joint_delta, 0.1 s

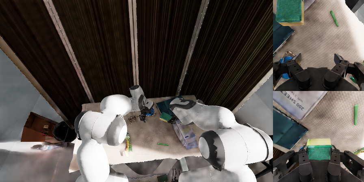R joints 2 -4 0 -151 54 151 31, 461 -196 159, 23 40 -89, -86 52 1, 46. L joints 1 16 -24 -124 -19 134 68, 488 -15 150, -16 -30 -94, -85 53 -2, 85. Camera -104 66 1131, 67 0 -74, -2 -100 -2

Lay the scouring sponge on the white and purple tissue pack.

R484473478457547525475460 L510461508437549529582501
